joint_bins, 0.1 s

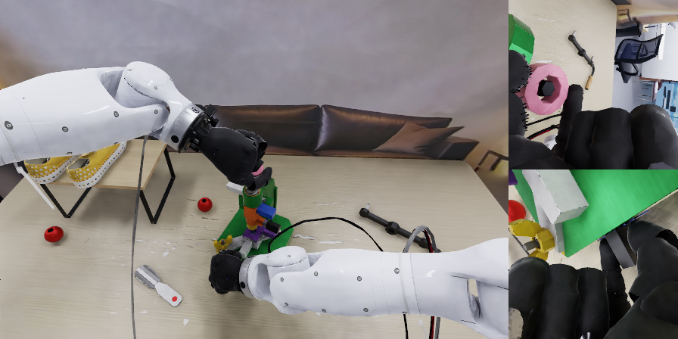R joints -33 -63 -15 -89 -86 -4 8, 401 40 16, 31 -14 -94, -46 -89 -1, 16, tips -38 -136 193, -18 -152 191, -42 -128 96, -29 -131 86, -8 -124 83. L joints -4 -56 13 -78 107 -12 64, 496 -13 309, 52 -32 -79, -51 -86 1, 43, tips -25 123 204, -15 174 190, -28 134 93, -16 135 89, 2 128 78. Camera 83 -17 686, 72 1 -69, 1 -100 -1

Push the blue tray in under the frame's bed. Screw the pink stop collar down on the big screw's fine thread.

128 128 128 128 128 128 128 51 128 128 128 128 128 128 128 128 128 128 128 128 128 128 128 129 128 128 128 128 129 127 0 128 128 128 128 128 128 128 128 128 128 128 128 128 128 128
